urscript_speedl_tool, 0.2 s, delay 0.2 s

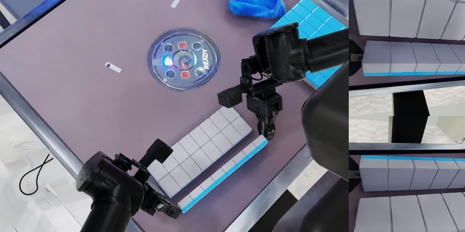R 253 942 285, 18 68 -71, -44 70 56, 0. L 0 942 82, 66 68 -32, 46 -70 -55, 0. Camera 972, 0 94 34, 100 0 0

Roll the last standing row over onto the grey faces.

speedl(in_tool([0.006, -0.013, -0.008, -0.62, 0.00, -0.22]), a=5) # right
rq_move(255) # right
speedl(in_tool([0.008, 0.016, -0.003, 0.62, -0.01, 0.21]), a=5) # left
rq_move(255) # left
